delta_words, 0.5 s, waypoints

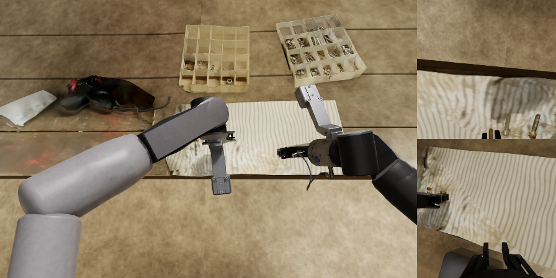R 181 747 347, -28 87 40, 95 20 24, 20. L 17 824 414, 10 95 29, -99 13 -7, 11. Camera 858, -2 89 46, 100 2 0

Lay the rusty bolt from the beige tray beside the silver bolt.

R right 1 close 1 L right 12 down 6 away 5 tipaway 1 cw 3 close 7
